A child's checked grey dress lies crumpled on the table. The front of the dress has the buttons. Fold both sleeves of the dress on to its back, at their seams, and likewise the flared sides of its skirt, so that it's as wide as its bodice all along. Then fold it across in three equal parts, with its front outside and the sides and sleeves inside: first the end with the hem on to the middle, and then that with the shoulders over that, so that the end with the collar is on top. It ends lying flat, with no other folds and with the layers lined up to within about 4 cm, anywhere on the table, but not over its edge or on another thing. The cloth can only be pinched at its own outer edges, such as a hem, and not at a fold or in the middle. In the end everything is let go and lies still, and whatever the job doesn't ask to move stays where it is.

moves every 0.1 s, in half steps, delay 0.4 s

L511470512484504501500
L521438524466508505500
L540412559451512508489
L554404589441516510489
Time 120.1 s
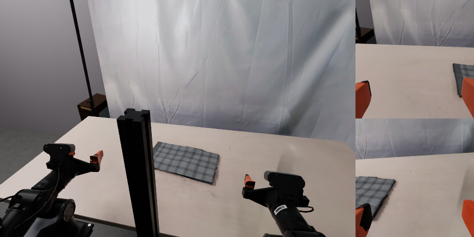C529 R563612356510526596599507488100 L419608385513516598599497488100

L565434616437516512488
L572462629437514512492
L577502632442514514489
L579524631445512513492
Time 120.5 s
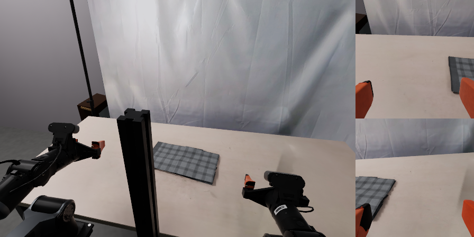C529 R563612356510526596599507488100 L423598391516537592599497484093

L580550625450512514490
L580568619452510514493
L580586605456510513489
L578600595458510514492
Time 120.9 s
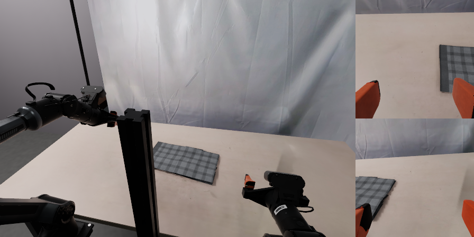C529 R563612356510526596599507488100 L435592413519568571597497477079

L575614579458510514489
L571622570460508514492
L566630554462508514489
L562636545464508515493
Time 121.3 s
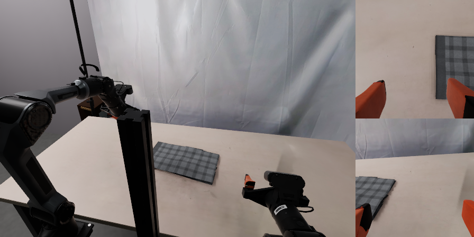C529 R563612356510526596599507488100 L447605433516586548596498472066

L550614527470506512493
L537590513476504511500
L521546502485502507500
L512514500493500504500
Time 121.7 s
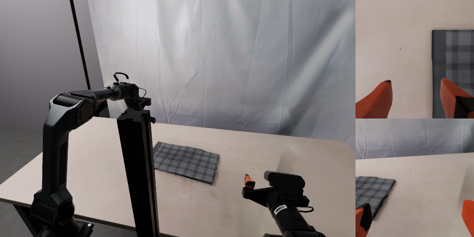C529 R563612356510526596599507488100 L458627446510596527594499467052

L508498498
L506494499
L506496497
L506498497
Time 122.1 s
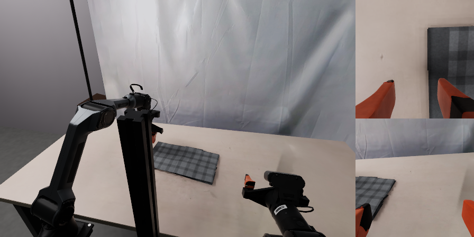C529 R563612356510526596599507488100 L463642448505599513594500465047

L504498497
hold
hold
hold
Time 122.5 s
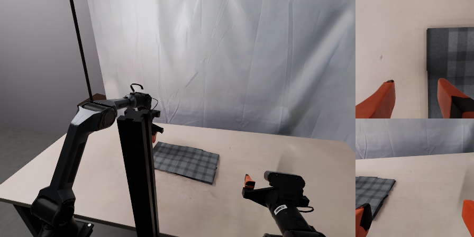C529 R563612356510526596599507488100 L464642448505599513594500465047

L511518494506500497484
L522534488511500496484
L520534490511500496492
L517530495513500495500
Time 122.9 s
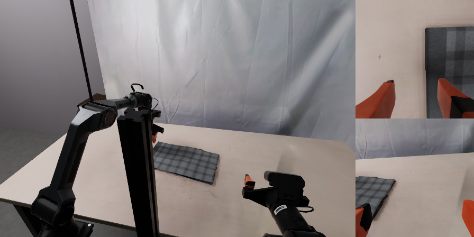C529 R563612356510526596599507488100 L464641448505599512594500465047

L513524502515500493500
L509524504515498493500
L507518505511498496500
L503516506509500496500
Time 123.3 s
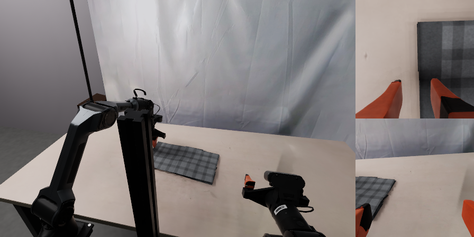C529 R563612356510526596599507488100 L467647445505599515594500465032

L501516504506500497500
L501514504
L500512502
L498516500
